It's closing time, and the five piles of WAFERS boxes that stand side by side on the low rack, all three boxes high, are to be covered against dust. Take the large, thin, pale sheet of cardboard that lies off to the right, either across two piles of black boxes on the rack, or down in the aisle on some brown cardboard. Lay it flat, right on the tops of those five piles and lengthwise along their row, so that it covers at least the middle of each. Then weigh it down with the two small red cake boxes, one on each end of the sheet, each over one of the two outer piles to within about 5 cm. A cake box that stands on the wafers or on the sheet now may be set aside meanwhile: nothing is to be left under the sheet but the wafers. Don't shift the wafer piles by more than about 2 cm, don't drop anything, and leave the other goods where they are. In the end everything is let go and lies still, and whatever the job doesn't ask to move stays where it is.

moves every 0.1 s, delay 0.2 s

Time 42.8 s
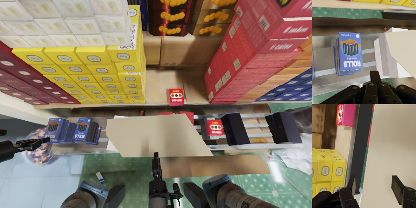C568 R504668248499549587521585452051 L372654265540583539592463485000

R514475521497479492480
R514475521497480492489
R514476521497480491480
R514476520497480491489
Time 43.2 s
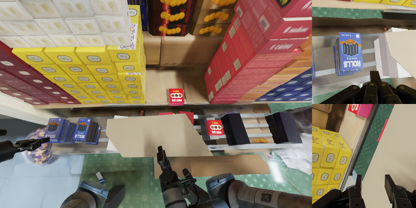C568 R509659255481554582541580457031 L372654265540583539592463485000

R514475520496479491480
R514475520496480492489
R511478518497483493485
R510482514498486495493
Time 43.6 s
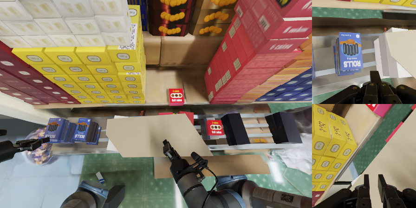C568 R514648264466561571562572468006 L372654265540583539592463485000

R505490508499492497494
R503496503500496499500
hold
hold
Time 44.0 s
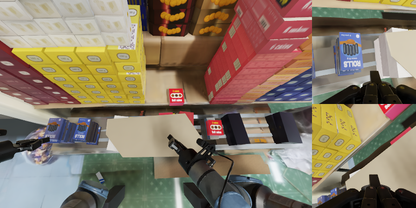C568 R517644267460564566568568475000 L372654265540583539592463485000

hold
hold
R501501501499500499500
R504504504499500497500
R508507509498500494500
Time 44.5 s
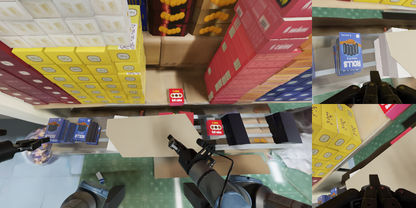C568 R517644267460564566569568475000 L372654265540583539592463485000

R514511514498499491500
R519514518497499488500
R525519521495498486500
R530523524493498485500
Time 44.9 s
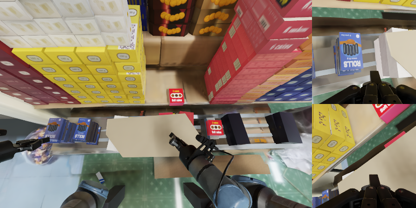C568 R521648272466570563575560474000 L372654265540583539592463485000

R536526527491497485500
R542528528490496486500
R548530528488495487500
R553533527487495489500
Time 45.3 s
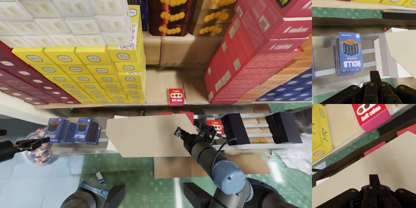C568 R532656279477580556585544472000 L372654265540583539592463485000

R558534525486495491500
R563535523485495495500
R567535520485495498500
R569535517486495502500
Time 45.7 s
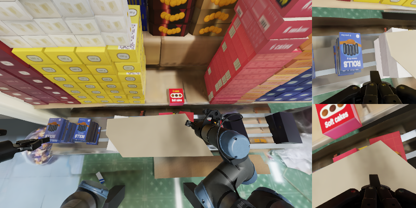C568 R554669290486591538592526472000 L372654265540583539592463485000

R571534512488495504500
R572532509490496507500
R572530505492497509500
R570528501494498511500
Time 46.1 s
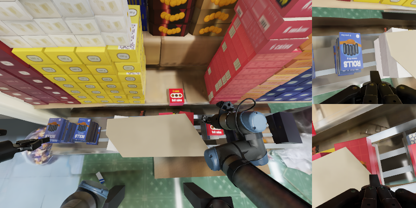C568 R580682294480596521593526473000 L372654265540583539592463485000

R568526497497498512500
R564523494499499512500
R559521493501500511500
R553518491502501510500
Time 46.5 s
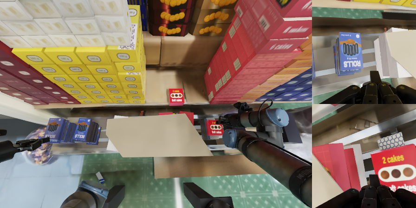C568 R605691294465593516589538474000 L372654265540583539592463485000

R546515491503501509500
R537511491504501508500
R527508494503501505500
R516505496502501503500
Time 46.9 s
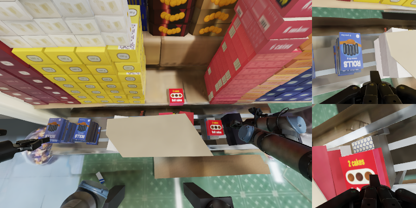C568 R622697290455587519584549475000 L372654265540583539592463485000

R507502499
R502501499
hold
hold
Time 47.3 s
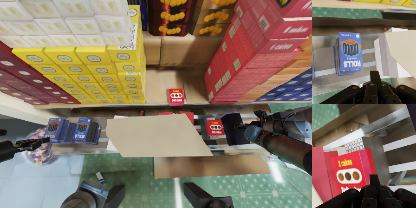C568 R626698289453586521582551475000 L372654265540583539592463485000

hold
L503501502
L510503507498500501500
L521506514497500501500
L533509520495501502500
L545512524495502503500
L555513527494502504500
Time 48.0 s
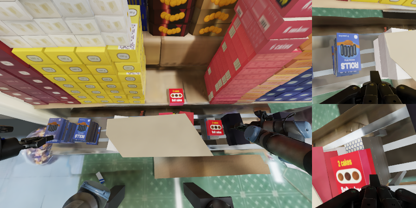C568 R626699289453586521582551475000 L378656270539584537592464486000

L565514527495501504500
L572513526496501504500
L579513522497501504500
L583511517498500504500
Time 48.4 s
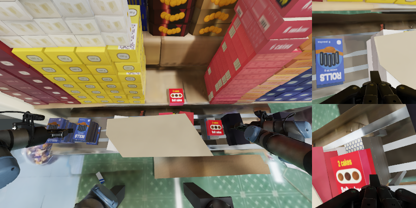C568 R626699289453586521582551475000 L401661279535588530594467486000

L587509511499499504500
L587507504500499503500
L585505498501500502500
L579503492502500501500
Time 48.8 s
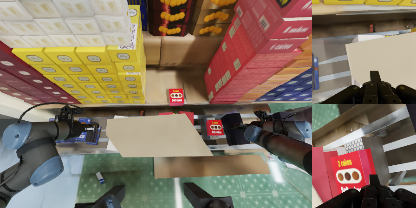C568 R626699289453586521582551475000 L432665284531591529595472487000

L572501488503499500500
L562500485503499499500
L551500485503499499500
L538500488
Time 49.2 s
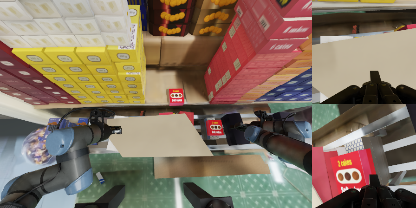C568 R626699289453586521582551475000 L459665280530590532595473487000

L523500492502500499500
L510500496
L503500498
hold
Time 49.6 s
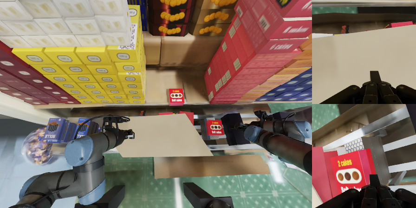C568 R626699289453586521582551475000 L469665277531589534595472486000

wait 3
L502500503
L510499512499500501500
L522498525498500501500
L538499538497500502500
L554503546497500502500
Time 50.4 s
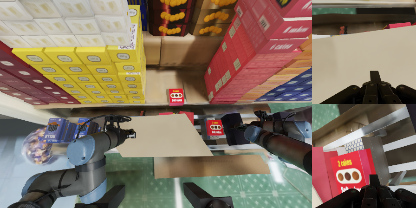C568 R626699289453586521582551475000 L471665279531589534595472486000

L573509550497501503500
L592516549497501502500
L610525542498500502500
L624533531
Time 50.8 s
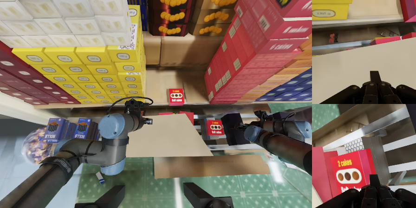C568 R626699289453586521582551475000 L493666295529591530596474487000

L634541515500500502500
L636545500
L631548484501500501500
L617548473502499500500
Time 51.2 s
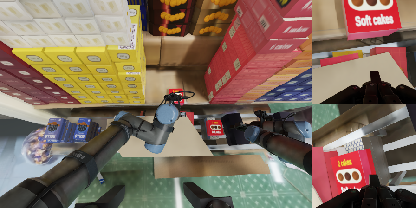C568 R626699289453586521582551475000 L545680304527592529596476487000

L599543468
L574535470501500499500
L545522479
L519511490
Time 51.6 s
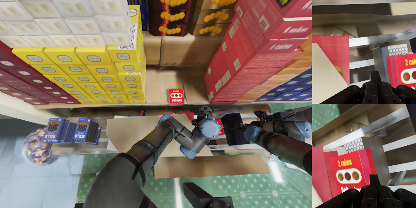C568 R626699289453586521582551475000 L579694295527591531596476487000

L505503498
hold
hold
hold
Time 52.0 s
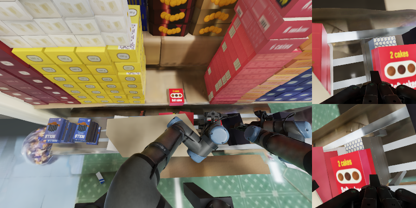C568 R626699289453586521582551475000 L587698291527591531596476487000

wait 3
R500502500503497500500 L500502500
R499503501506494499500 L501504500
R498506501508492499500 L502507500
R496508500507492499500 L503508501
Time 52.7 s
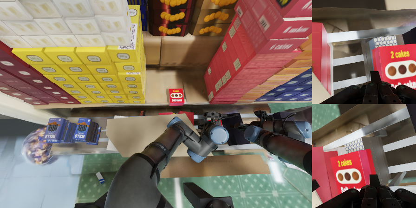C568 R627699289453585522583552477000 L587699291527591531596476487000

R496510500507493500500 L502509501
R496510500507493499500 L502508501
R497510500508493499500 L503509500
R496510500508492499500 L503509501
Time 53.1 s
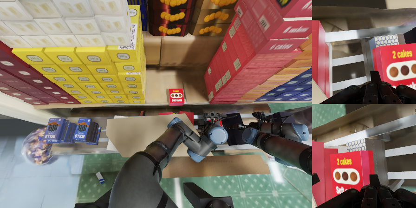C568 R625702290451584526585552491000 L588702291527591531596476487000

R496510500507492500500 L503509501
R496509500507492499500 L502509501
R497509500507492499500 L503509501
R496509500508492499500 L503509500
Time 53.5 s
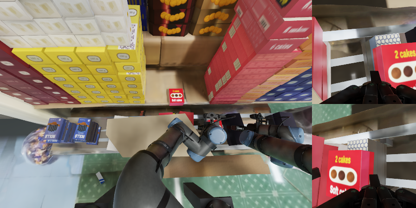C568 R624705290449581529586551505000 L589706291527591531596476487000

R496510500505495500500 L503508501
R496510500 L502509500
R497510500 L503509501
R496509500 L503509500
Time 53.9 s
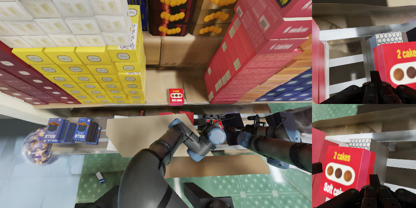C568 R623708290448580531585550515000 L590709291527591531596476487000

R495508500 L504508501
R494507501 L504507500
R493506500 L506504500
R492504500 L507503500
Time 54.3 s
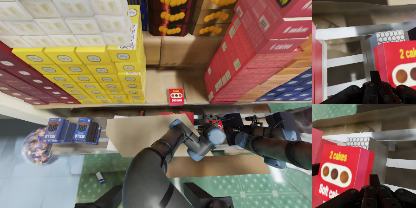C568 R622711291448580531585550515000 L591712291527591531596476487000

R492502499 L507502500
R492501500 L506502500
R495497499 L504497500
R496494499 L503492500
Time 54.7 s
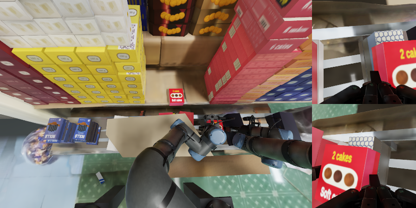C568 R620713291448580531585550515000 L593713292527591531596476487000

R493483499 L499482499
R489476499 L495472499
R479469498 L485466498
R472468498 L478465497
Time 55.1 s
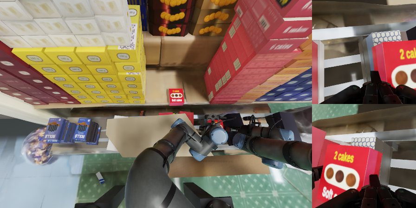C568 R618708291448580531586550515000 L592709292526591531596477487000

R467467498 L473463497
R468466498 L473463497
R468467497 L474463497
R468467497 L473464497
